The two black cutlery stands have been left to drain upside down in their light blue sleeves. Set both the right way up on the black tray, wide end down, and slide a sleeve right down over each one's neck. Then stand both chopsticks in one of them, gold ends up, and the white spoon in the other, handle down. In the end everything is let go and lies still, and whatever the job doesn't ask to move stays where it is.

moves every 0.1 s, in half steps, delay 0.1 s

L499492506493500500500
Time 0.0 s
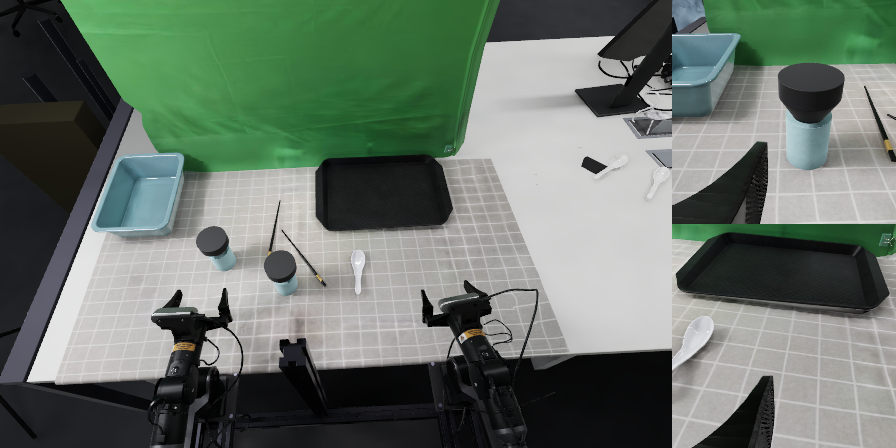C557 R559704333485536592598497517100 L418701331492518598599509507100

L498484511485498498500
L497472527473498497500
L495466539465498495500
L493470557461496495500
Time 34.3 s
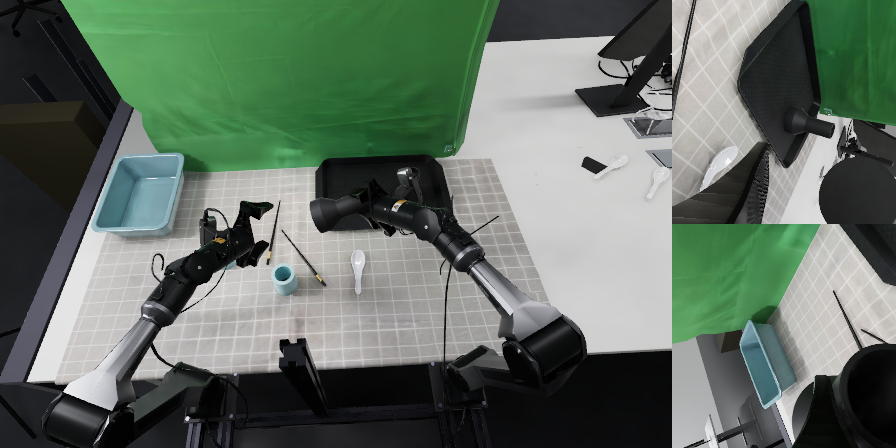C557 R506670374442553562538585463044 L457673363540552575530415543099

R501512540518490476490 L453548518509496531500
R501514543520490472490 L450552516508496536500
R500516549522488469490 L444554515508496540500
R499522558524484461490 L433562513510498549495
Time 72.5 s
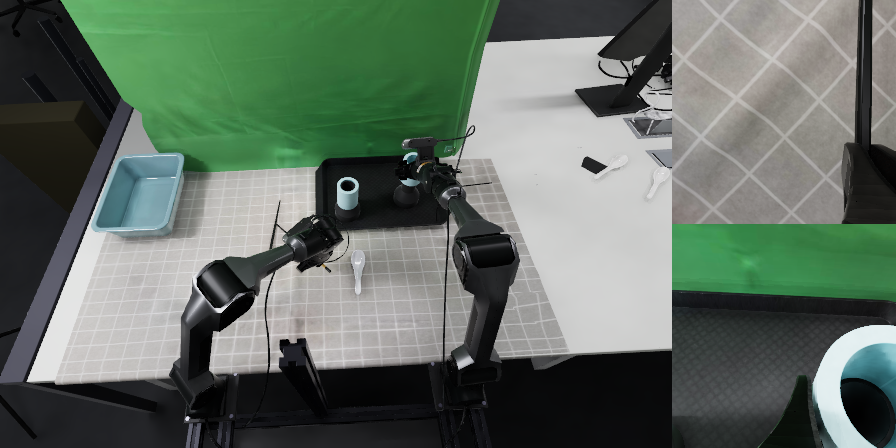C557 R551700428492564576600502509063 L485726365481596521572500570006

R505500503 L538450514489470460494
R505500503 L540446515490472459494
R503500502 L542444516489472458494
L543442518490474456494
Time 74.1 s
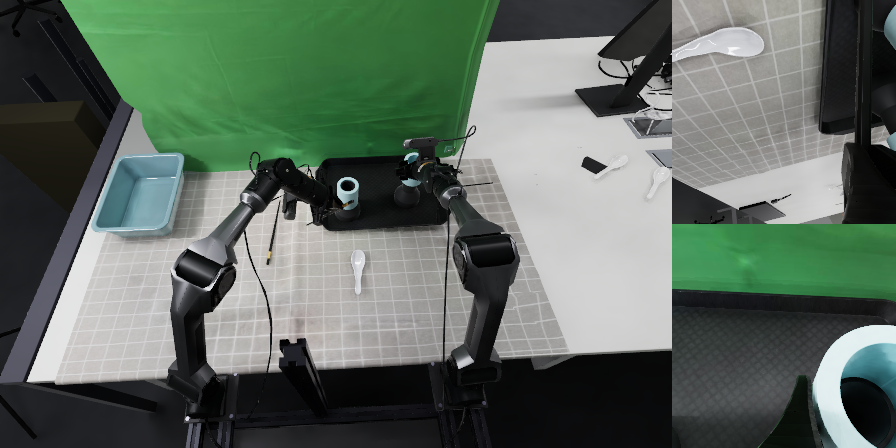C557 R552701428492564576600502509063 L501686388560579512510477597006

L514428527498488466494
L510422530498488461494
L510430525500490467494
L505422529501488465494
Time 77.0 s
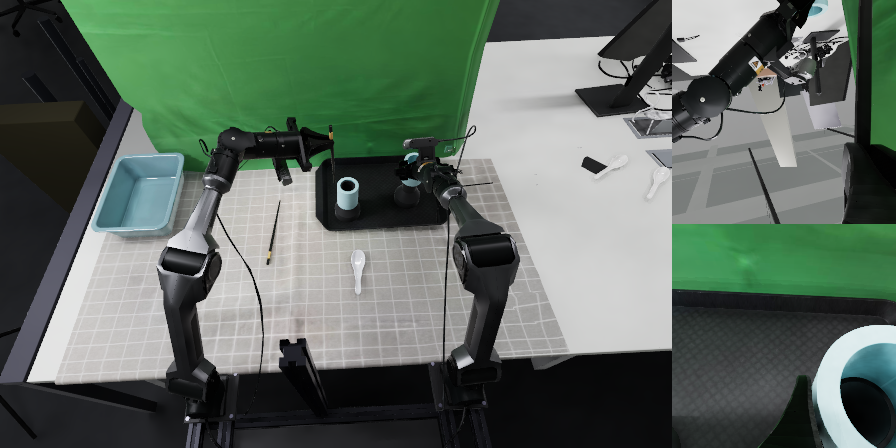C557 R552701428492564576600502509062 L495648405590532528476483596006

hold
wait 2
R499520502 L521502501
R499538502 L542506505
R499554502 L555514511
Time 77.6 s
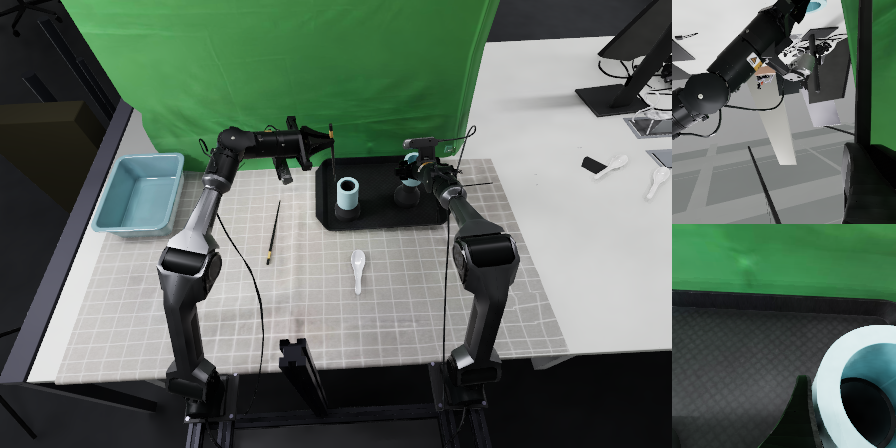C557 R552701428492564577600502509062 L495646406590531529475482595006

R499570502 L558530513
R498566499 L542542516494500506494
R498556499 L526548519493500507494
R498538499 L514554518493500507494
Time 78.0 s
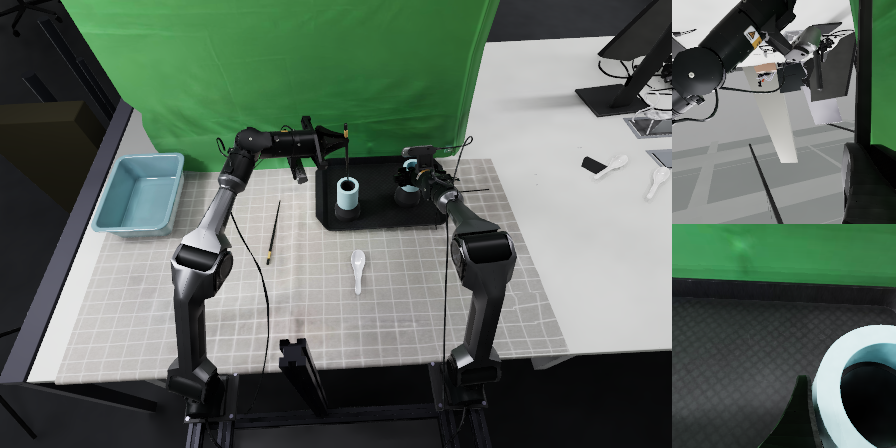C557 R552709428492564577600502508063 L504649408591531529476483596006

R497526501 L510556518493500507494
R498520499497500501530 L510564518493500507494
R498518499497500501530 L511572521490500508494
R498516499498500499524 L511584521490500508494
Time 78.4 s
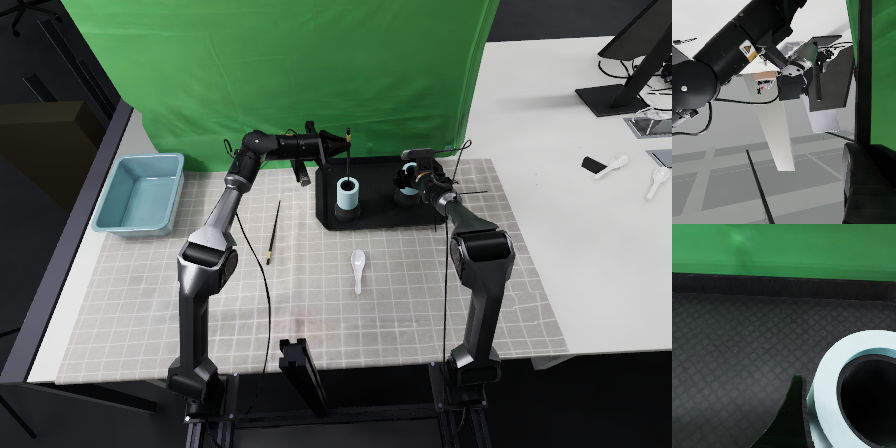C557 R552711428492564577600502508077 L505655410590533528475486596006

R498518499498500499505 L511594521489500510494
R498516499 L510600518489500510494
R498514496 L509600515488500509494
R499496478 L509596512488502509494
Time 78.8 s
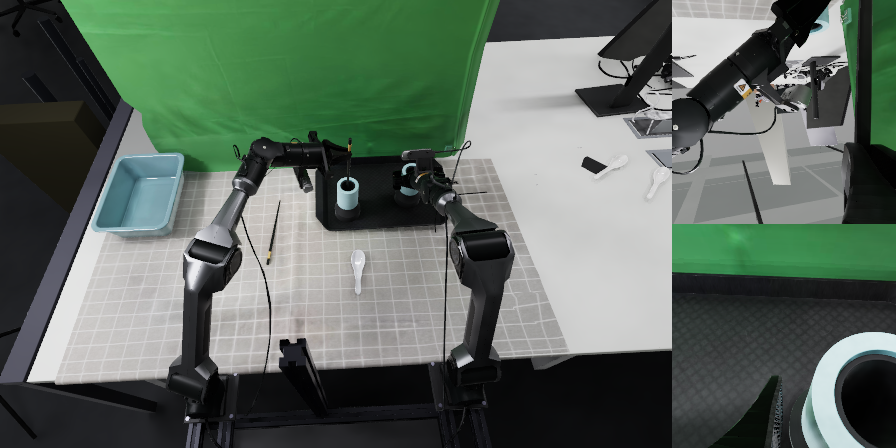C557 R552712428492564577600502508091 L505670414588539527475490596006

R501476461 L508592510488502509494
R502452444 L507574504490502505494
R501434437 L504560500492502505494
R503440443 L506544499493502503494
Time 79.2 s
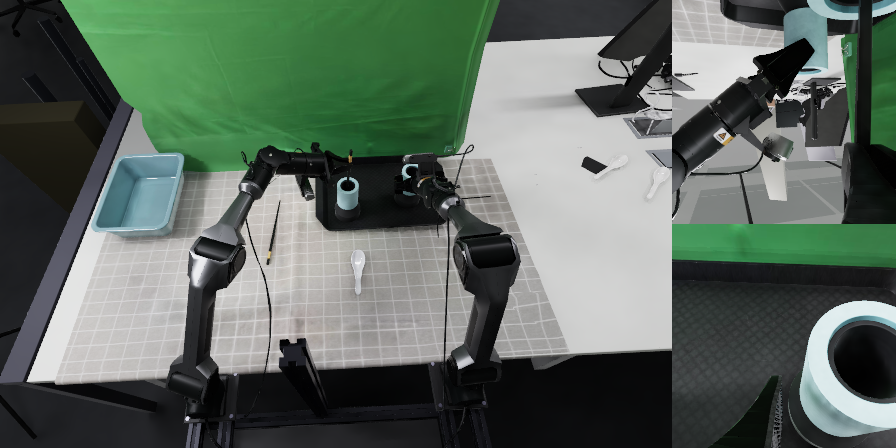C557 R553707421493564577600502508091 L506681416587543525475494597006

R479466440491498504500 L507530497
R455488436481496507500 L505522496
R453500443479498508500 L505520496
R446512447476498509490 L505520496496502502518
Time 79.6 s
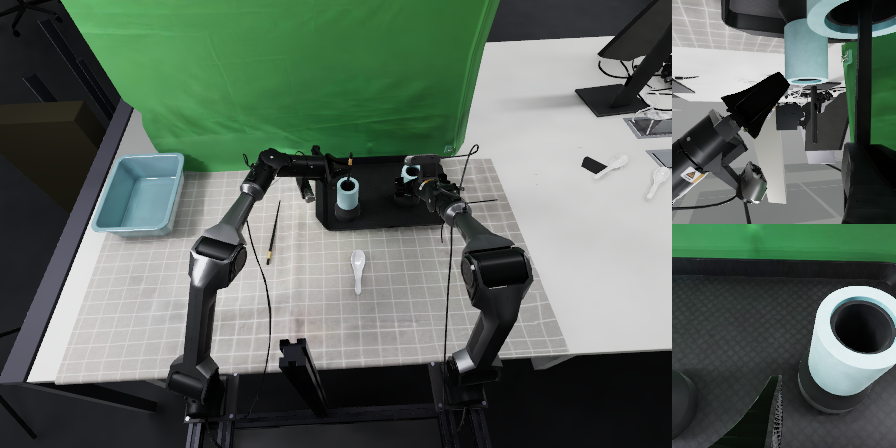C557 R550703413490567574600505508091 L506683416587543524475495597006

R439522450470498510490 L505518496496502502518
R436528451470498510495 L505518496496502502513
R431524448469498509493 L505516496
R432524446469500509493 L503512495
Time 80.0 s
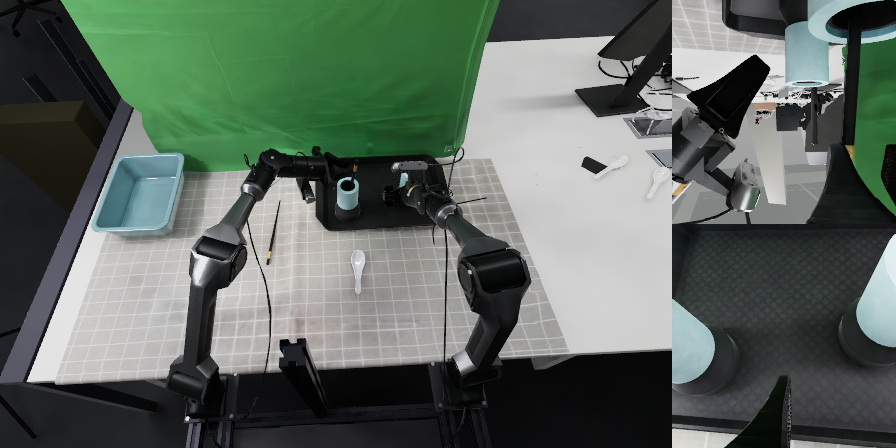C557 R539708404486577562599511509079 L506684416587543524476495597023

R434526443467502508500 L502508497
R438528438465502507493 L499504497
R440528434465502504493 L499502497
R442526434466502502500
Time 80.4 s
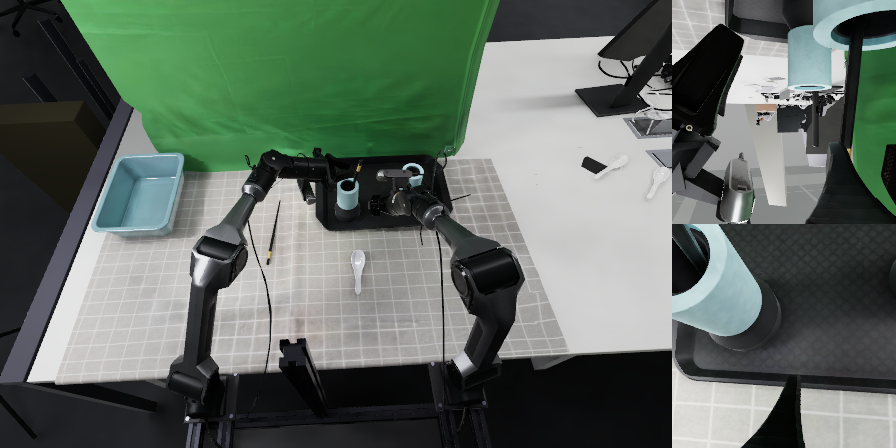C557 R529711396483585549599515507071 L507685416587544523476496597023

R446524428464504501493 L483494494
R448520425463504498493 L468486492
R449518423464506497500 L455476489
R454516419465506495500 L446476485509500508500
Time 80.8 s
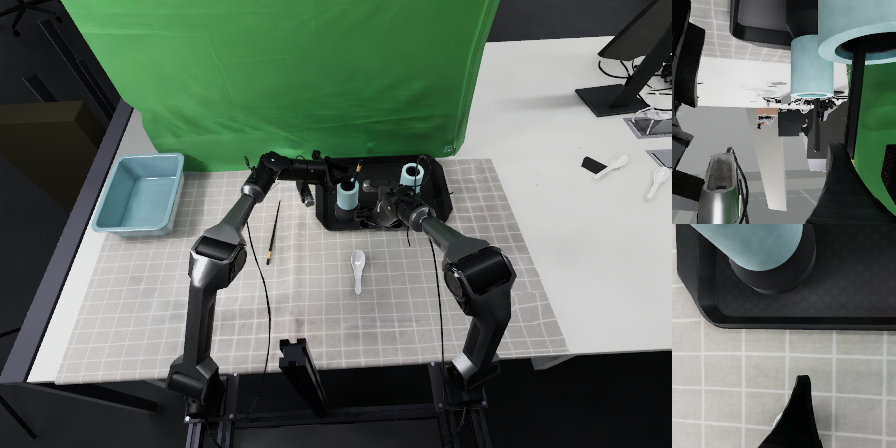C557 R520715385484593533599516503063 L505686415586545522476497597023

R459514415465506492500 L443482481513502513500
R465512419468504492500 L449490480516504517500
R468508419467504489500 L457508478520508524500
R471506418468506487500 L461524476525512532500
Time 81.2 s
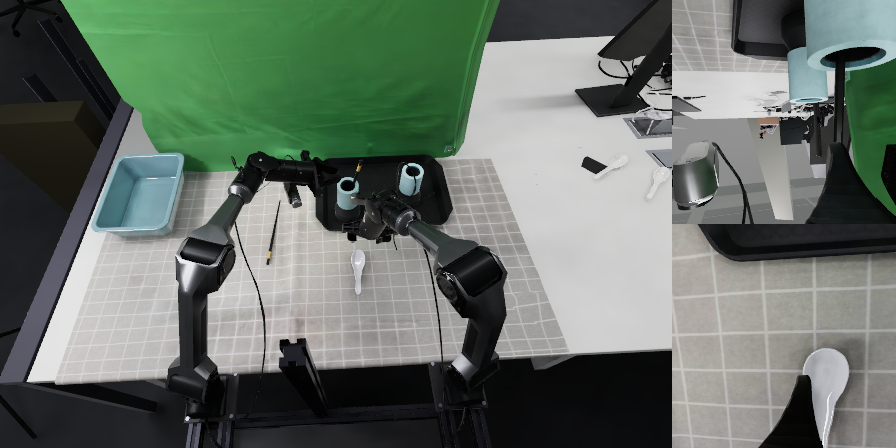C557 R513718371489598516599512498063 L497686411583551524479489597023

R477502427472506488500 L463534477529516537500
R484500438479504489500 L461536476528516539500
R493500462485504493500 L459534479530516540500
R498498480490502496500 L460530477530518540500
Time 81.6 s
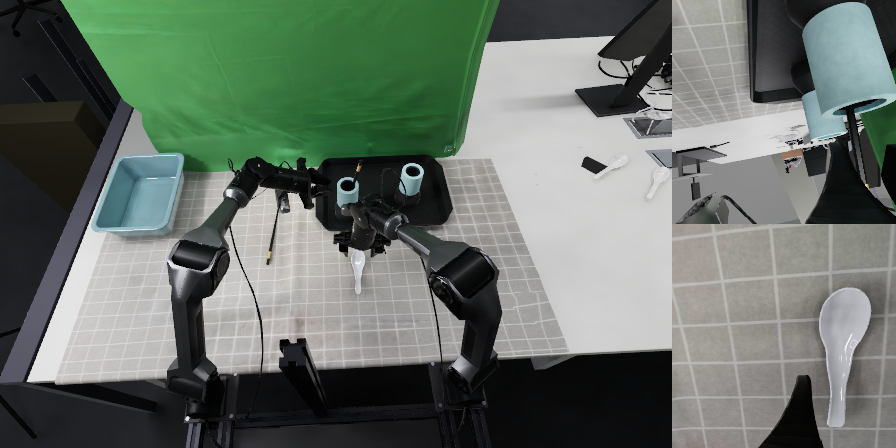C557 R509718362494600506600507495063 L492693406574563522491476597023

R500498488494502499500 L460528477531520538500
R499498490 L461528476529520537500
R499498490 L460526477529522537500
R501498491 L458526476528524539500
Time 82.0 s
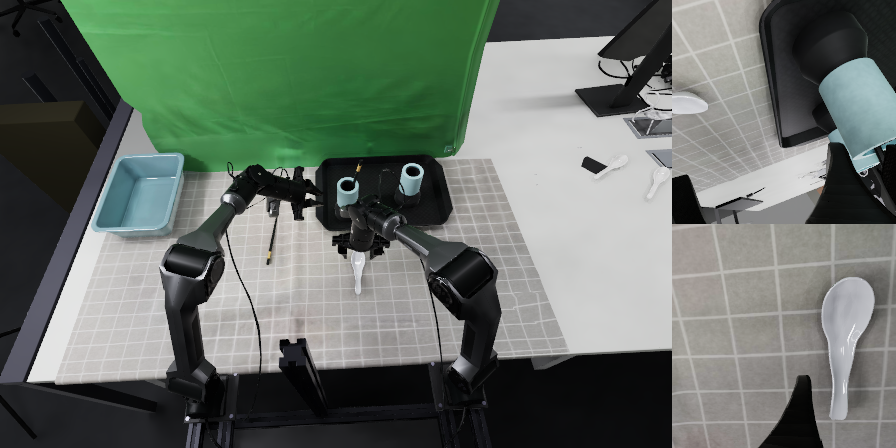C557 R509718361494600505600506494063 L487700400563574523509463592023

R503498492 L457522475526526537500
R500498496 L457522475526526537500
L457520475525528535500
L457518475525528535500
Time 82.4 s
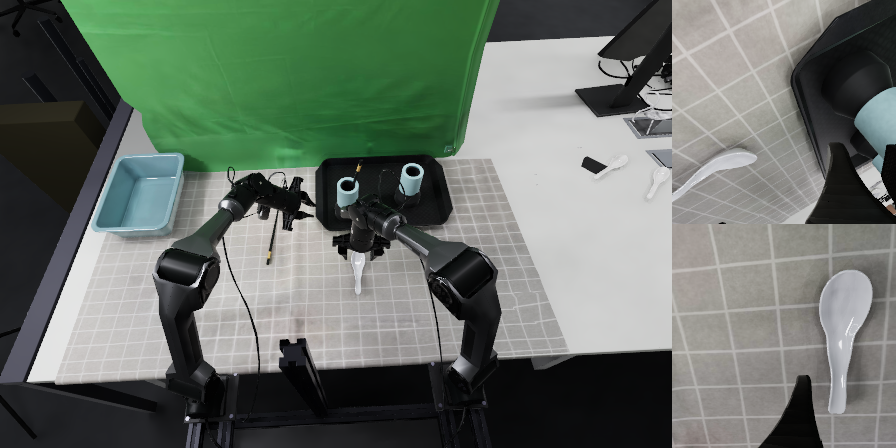C557 R509718360495600503600505494063 L481706394550583524531457585023

L455516477525530535505
L455514477525530535505
L455514477524532534500
L455512477523534535500
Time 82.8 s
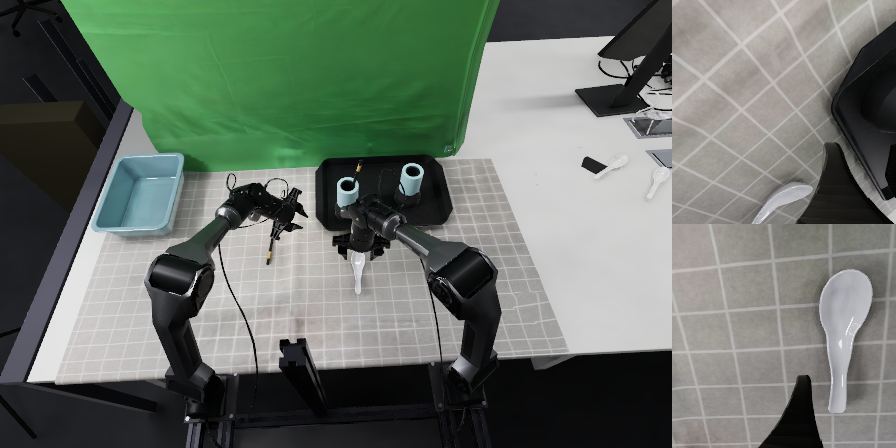C557 R509718360495600503600505493063 L474711387538589525553457573028

L455512477521534534500
L457510478521534534500
L457508478520536532500
L457508478520536532500
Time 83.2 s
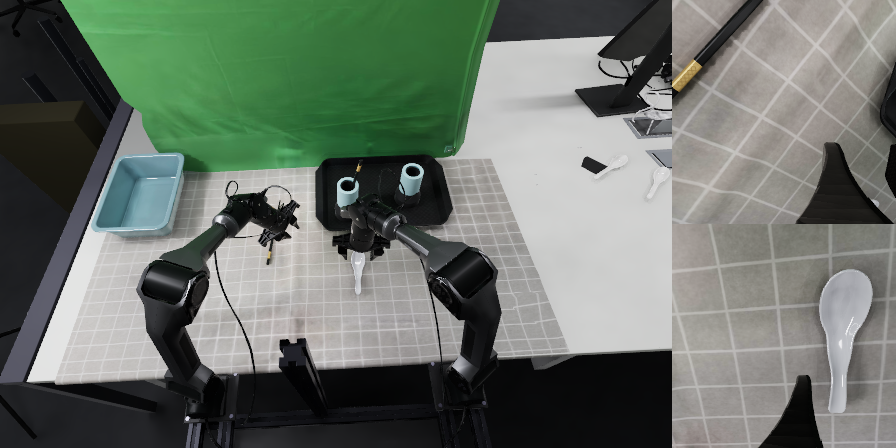C557 R509718360495600503600505493063 L467716381526593526574463557028

L457506478520538532500
L459506479518538532500
L459504479518538532500
L462504478517538529500
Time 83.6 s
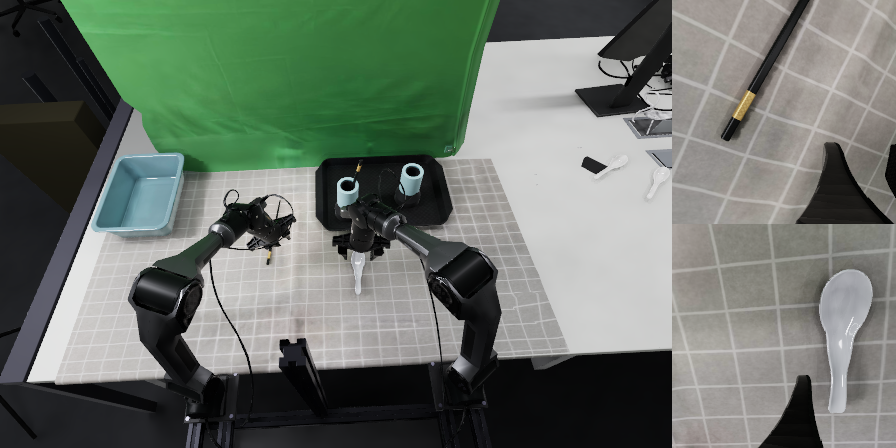C557 R509718360495600503600505493063 L459720374515595529591475535028

L462502478517540529500
L463502479515540528500
L476498490513528520500
L478496493512524519500
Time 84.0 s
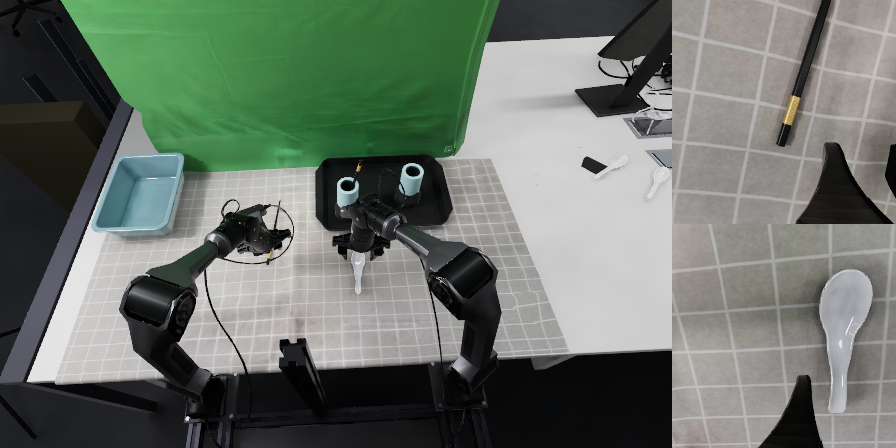C557 R509718360495600503600505493063 L453722368507595531598488514028

L481496493511524516500
L479496492511524516500
L488494497510518511500
L488494500508516510500
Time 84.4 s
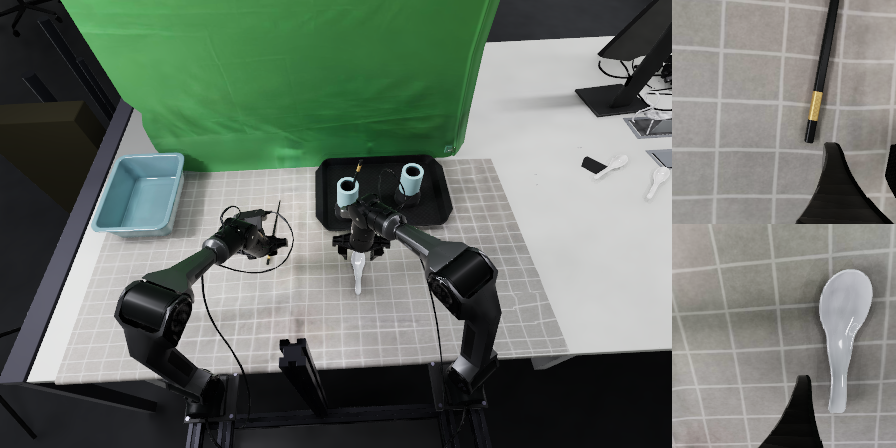C557 R509718360495600503600505493063 L449724366503594533600496502028

L488494500508516510500
L488494497508516510500
L491494499509514508500
L491492499509514508500
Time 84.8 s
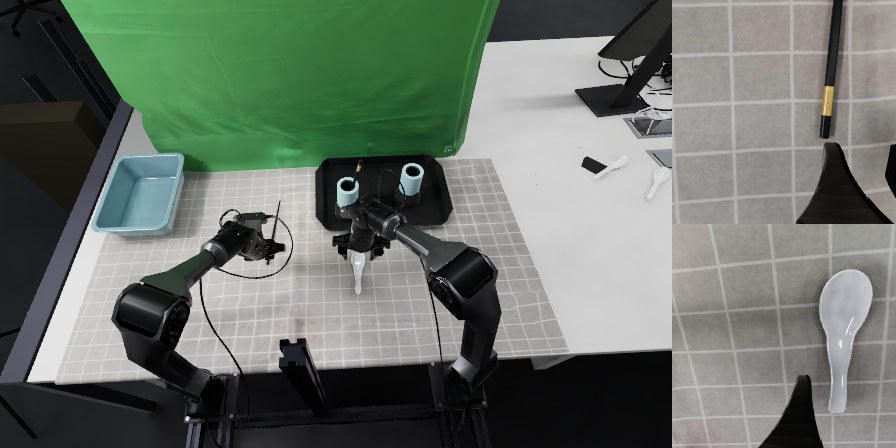C557 R509718360495600503600505493063 L447724364500594534600502495028

L491492499509514508500
L494492501506510506500
L499492506505506503500
L500492507504504500500
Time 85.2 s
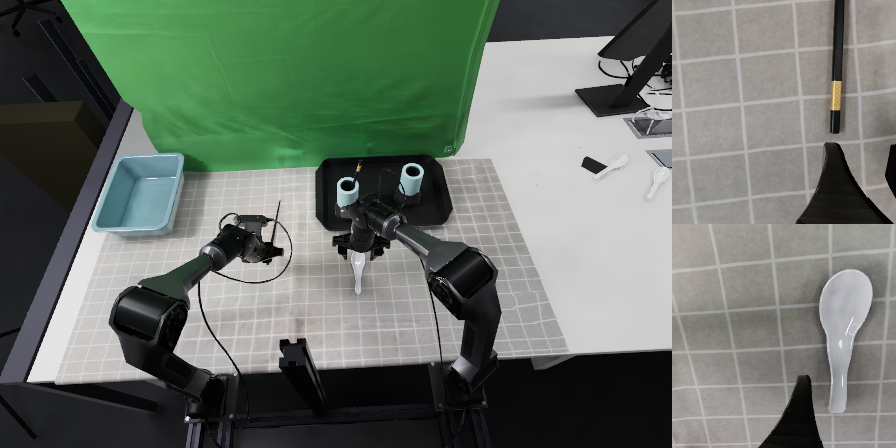C557 R509718360495600503600505493063 L446725363499593535599505490028

L500492507
L500492507
L500492507
L500492507
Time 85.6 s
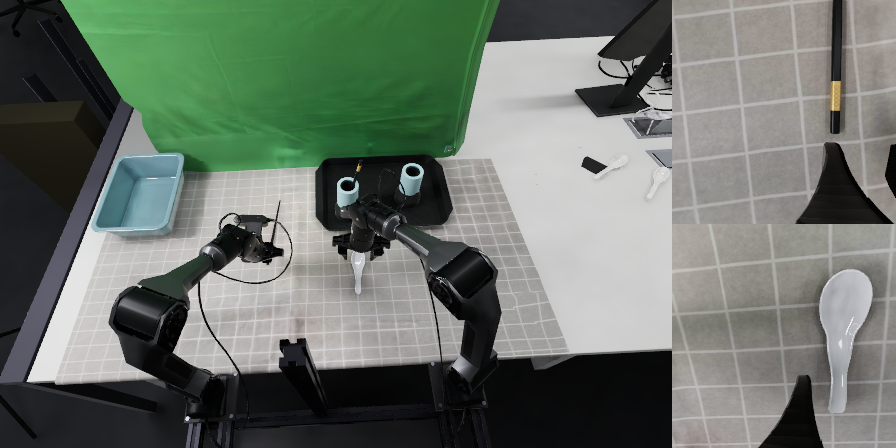C557 R509718360495600503600505493063 L446725363499593536599505489028

L500494504
L500496504
L500498504
L499498502
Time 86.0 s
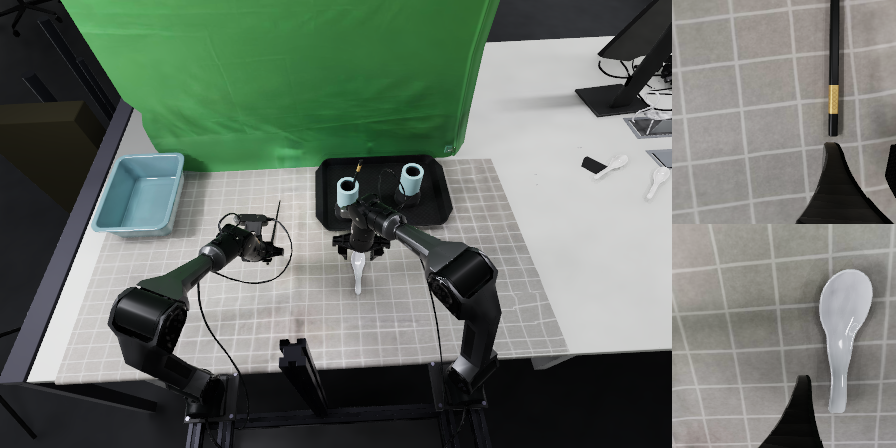C557 R509718360495600503600505493063 L446724364500593537599505488028

hold
R501518510499500497500 L499510516502498501500
R503534521496500495500 L499522532
R504554531494500494500 L502540550
R505566538494500494500 L501554559498496499500
R505570538495498497500 L501558555
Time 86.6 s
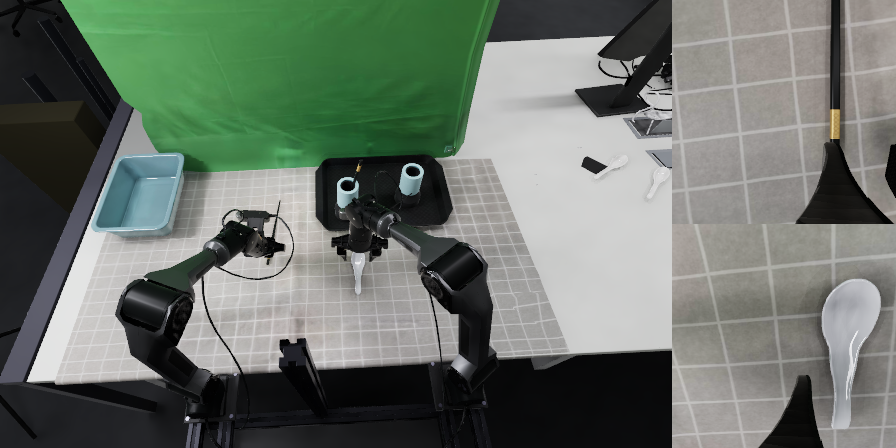C557 R509724362498600499600502493063 L446727369499592539599506488028

R502568534497498498500 L500560549
R500556526 L500554533
R499544516 L501548522
R498532511 L500540512
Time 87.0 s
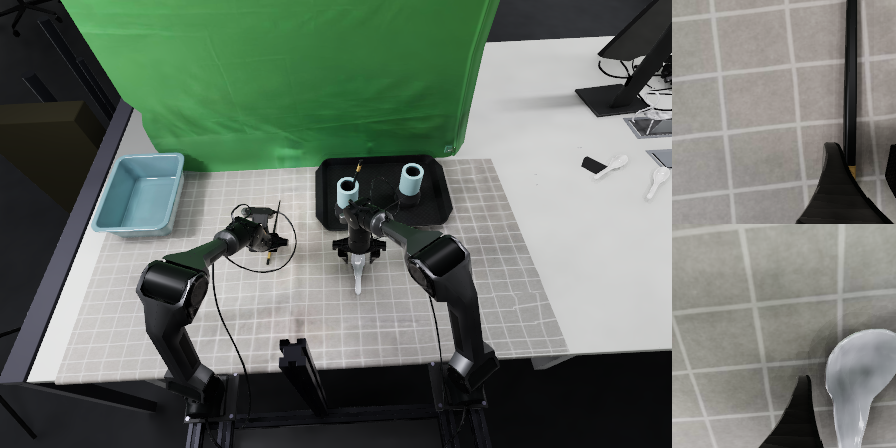C557 R510735366501600495600499493063 L447736377499592539599505489028

R500528507 L499534509
R502520504 L499524506
R503512502 L498516503
R503506502 L497512501
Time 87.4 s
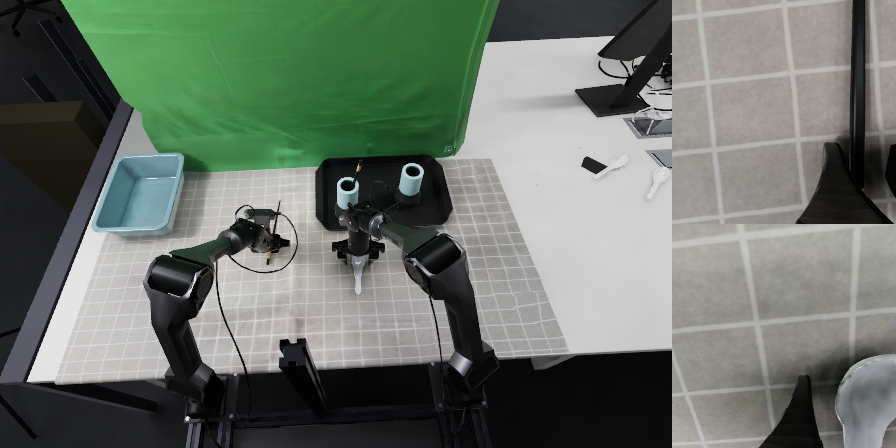C557 R510738367500600496600500493063 L447739379500592539599505489028

R503506502 L497510498
R503504502502498501460 L497510498
R502502501502500501460 L497508498
R502500501500500500460 L498506499
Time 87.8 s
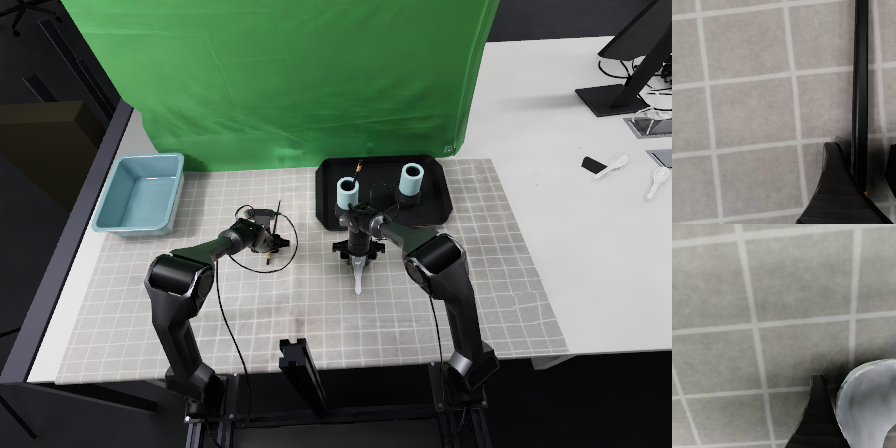C557 R510739367500600497600500493044 L447739379499592538599505489028

R500500500500500500461
R500500500500500500461
R500500500500500500461
L500500500500498500472
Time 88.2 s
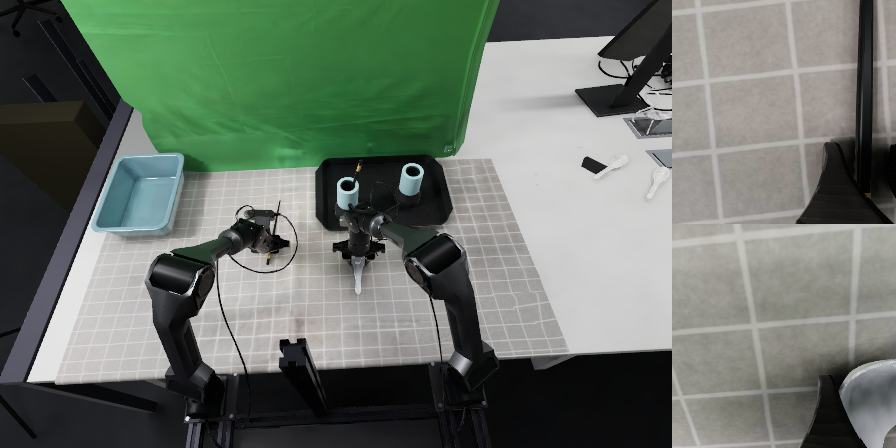C557 R510739367500600497600500493039 L447740379499593538599505489028

L500500500500498500472
L501500498500498500486
L501500498500500500494
L501500498500500500494
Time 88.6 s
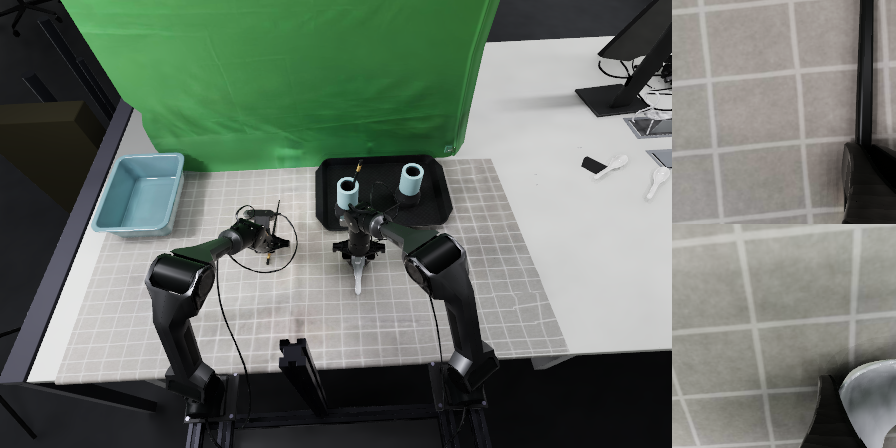C557 R510739367500600497600500493039 L447740379499593538599505490006

L501500498500500500494
R500474500502500501490
R502450501503500502490
R504418512512500507490 L498476499
R506396525520498513490 L498452499
R510398544531496519490 L505424503499492494494
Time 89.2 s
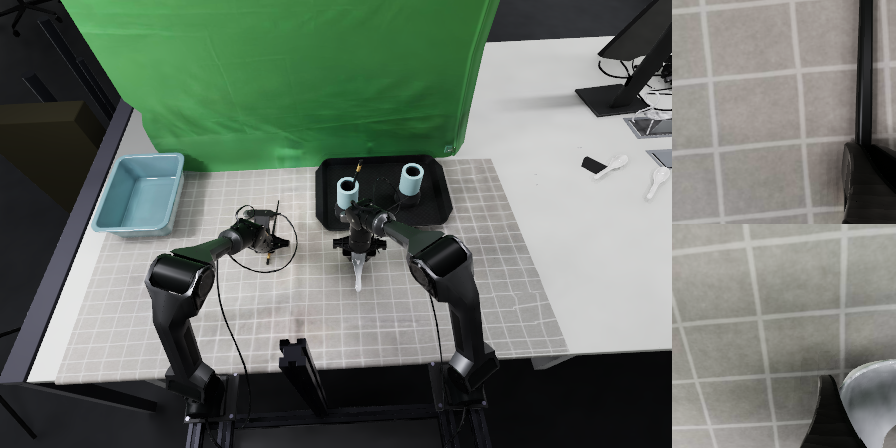C557 R510730369496600502600504494039 L446738379498593538599506490006

R516412554537494521490 L514406508500484488494
R519424561541494521490 L522424514499474478494
R519430564544494520490 L528446515496466472494
R512450545531496515490 L521470508495474478494
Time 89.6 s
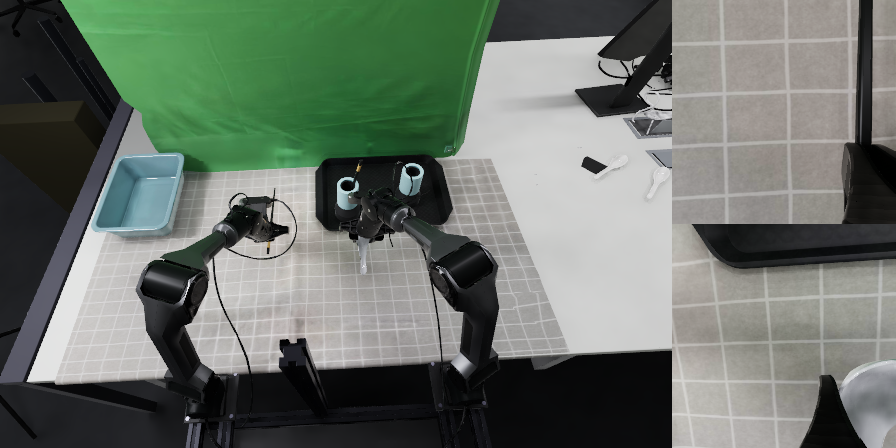C557 R513719377486597519599515498039 L449727382501592539600500499006

R513448543532496513490 L521476508495474478494
R518440547536496513490 L523478512494470475494
R514448537530498509490 L520484510495476478494
R519442542534498509490 L521484511493474477494
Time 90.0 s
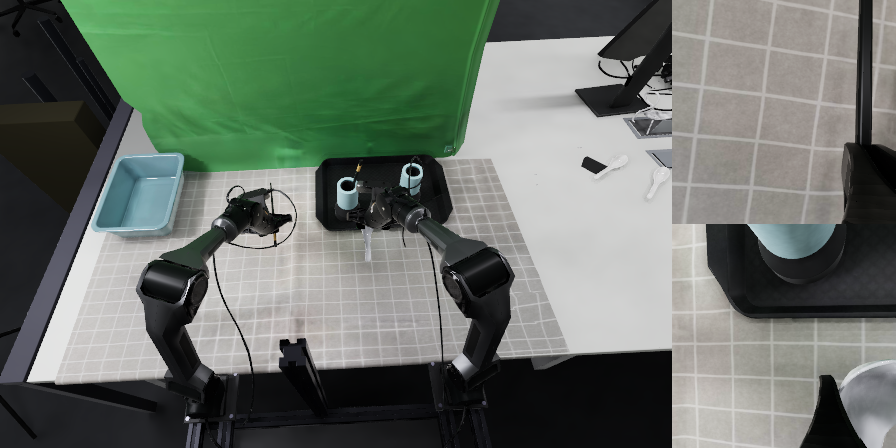C557 R516712385479591536598522503039 L453722385506592539598487514006

R524436545539498510490 L525482513493472474494
R521446539532498506490 L520484510494476480494
R523438543536500506490 L523480512493476477494
R527432543539500505490 L527478514491472473494
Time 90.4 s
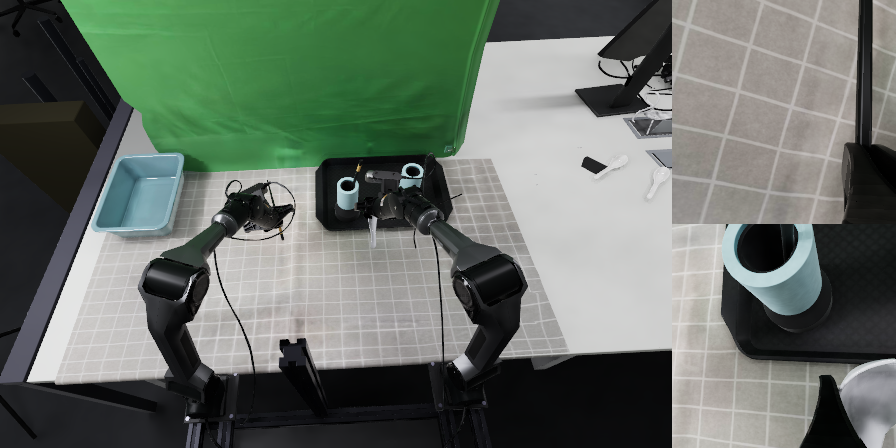C557 R520705391475583550597525507039 L457718388512591539593477527006

R523442535533500504490 L522482509493478477494
R528436539536500503490 L524478510493476474494
R531430541541502502490 L528476512491474473494
R527440533534502502490 L524478510491480476494
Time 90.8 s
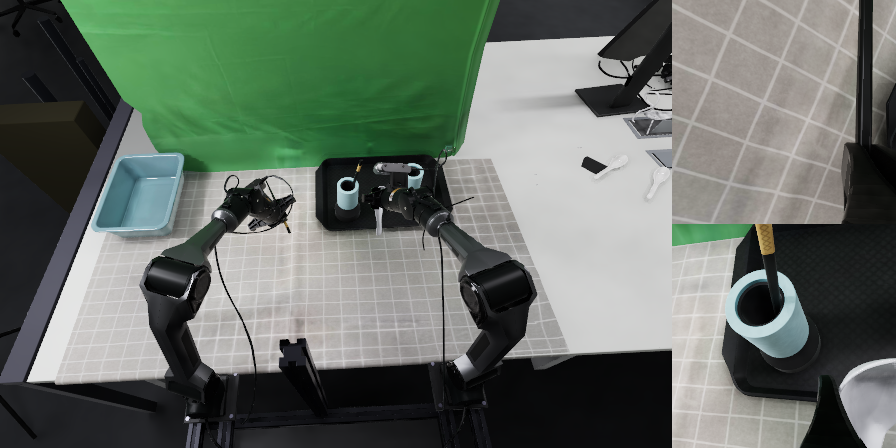C557 R524697398474572564596525511039 L461714392518591538585466539006

R531436533538502500490 L526476511491478473494
R539430536542502498490 L529472514490476470494
R531440529534502498490 L524478510491480476494
R535436531537504497490 L527472510490480475494
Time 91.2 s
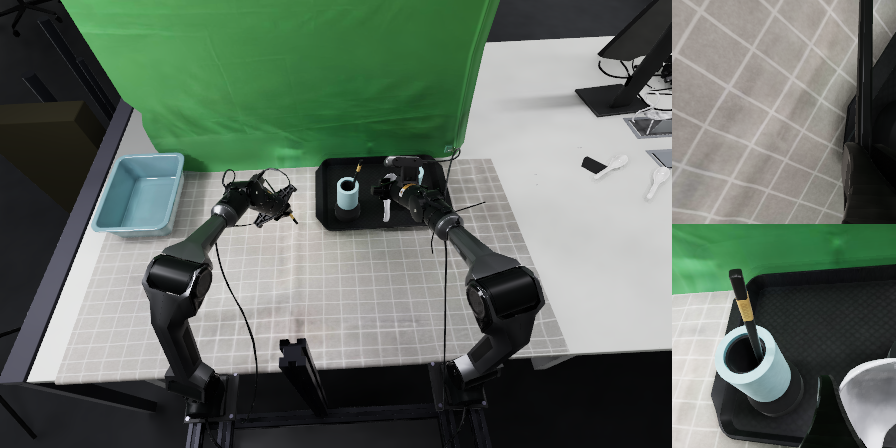C557 R530689404475559577597522514039 L465710395525589539574456551006

R540430534540506497490 L530468512489478469494
R532442527533504497490 L525474509490482475494
R538440530536506494490 L527470510489480472494
R545436533543508491490 L533464511487478468494
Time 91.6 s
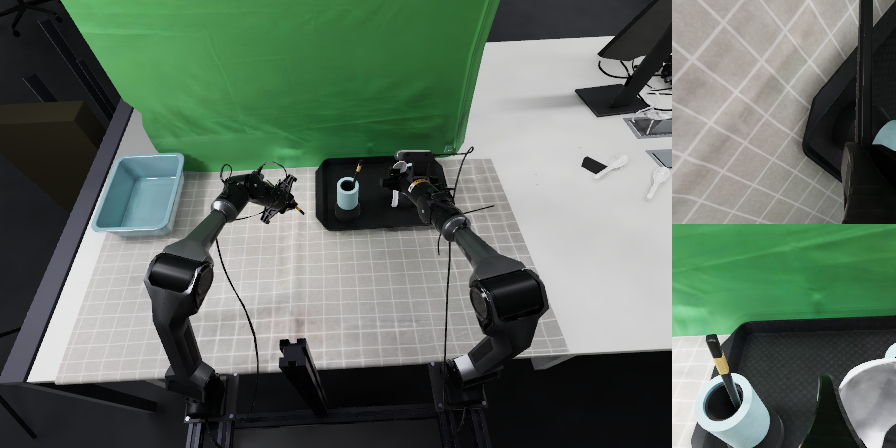C557 R537682409479544587597518514039 L470704399533586539560449562006

R557432538548510487490 L538454514486476463494
R562436541548514487490 L541448514483474459494
R556452539542514489490 L539446513483476459494
R548468537537512490490 L539444513481478458494
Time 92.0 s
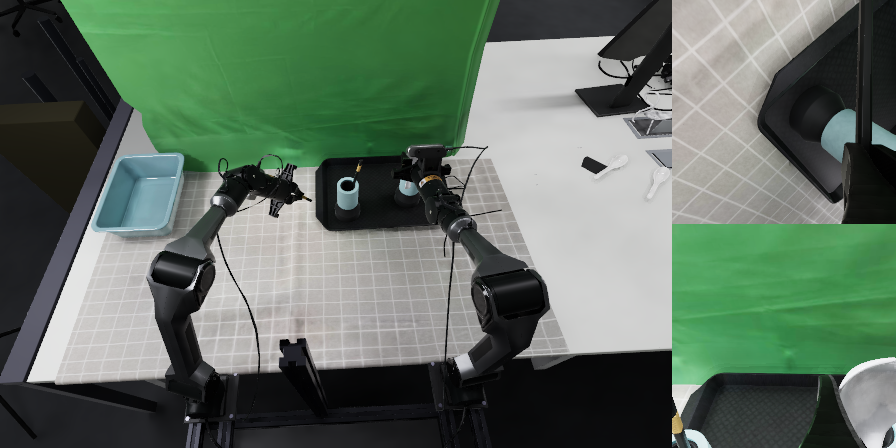C557 R546673415486524596599509512039 L475696402543582539542444571006

R536480529527510491490 L540442511481480458494
R526486523521506492490 L541440509481480455494
R515488514513504494490 L541438507481482455494
R506490506508502498490 L539434505478484456494
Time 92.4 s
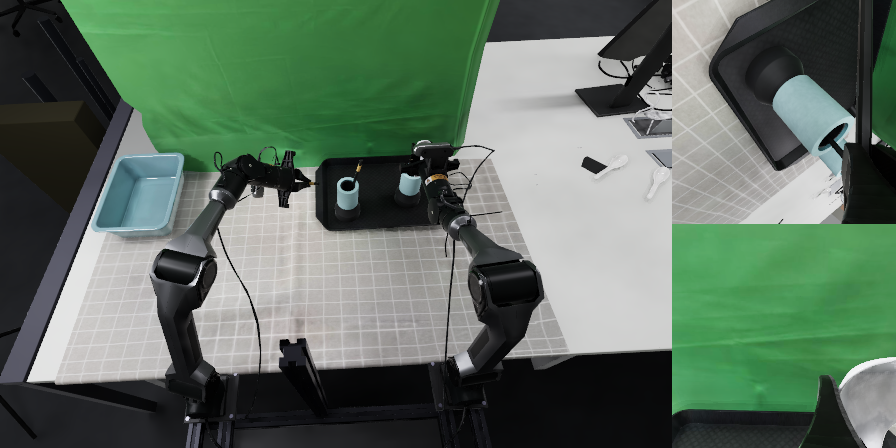C557 R552671420493511599600503507039 L481685406557572539516444581006

R501492503 L537430504478486456494
R499492502 L538428503478488456494
R498494503 L536426499478490456494
R498494503 L537424497476492455494
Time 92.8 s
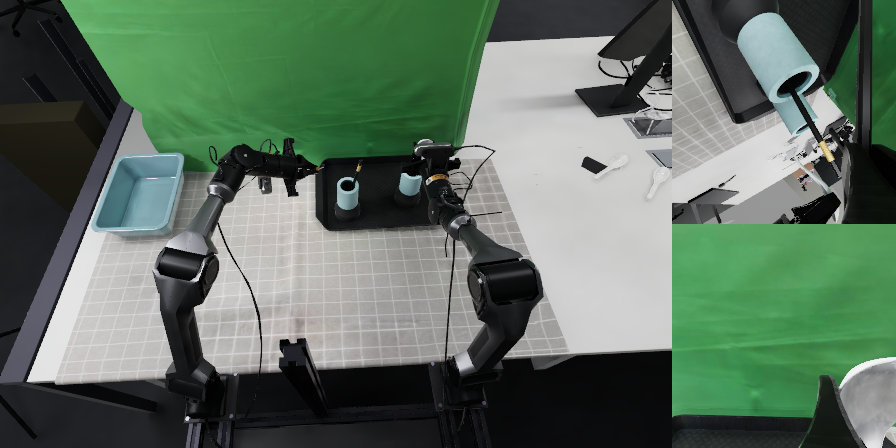C557 R553671420493510599600502507039 L486674409569562538496451587006

R499494502 L535422493476494455494
R497494501 L533420492475496454494
R497494501 L528422489477498457494
R499496502 L525430487479500461494
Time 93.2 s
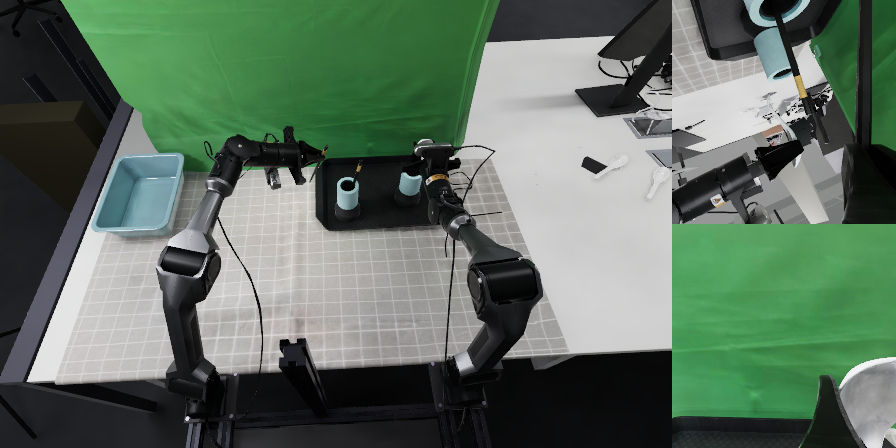C557 R553671420493509599600502506039 L490661410580548535481465592006

R497496501 L520442487482502468494
R497496501 L512462489489502479494
R499496502 L509468489490504482494
L509470489492504483494
